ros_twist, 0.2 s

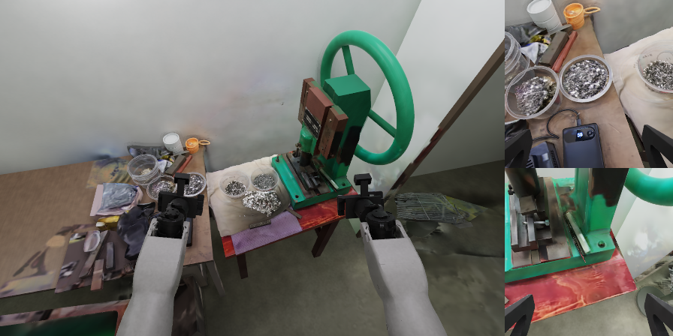R 609 -274 206, 81 -6 -58, 3 -99 14, 89. L 609 291 207, 80 10 -59, -1 -98 -18, 90. Base. Camera 158 60 914, 63 0 -78, 1 -100 0

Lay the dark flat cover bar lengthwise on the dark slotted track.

right_twist: {linear: {x: 0.000, y: 0.000, z: 0.000}, angular: {x: 0.00, y: 0.00, z: 0.00}}
right_gripper: {position: 0.089}
left_twist: {linear: {x: 0.000, y: 0.000, z: 0.000}, angular: {x: 0.00, y: 0.00, z: 0.00}}
left_gripper: {position: 0.089}
cmd_vel: {linear: {x: 0.046, y: 0.009}, angular: {z: 0.00}}
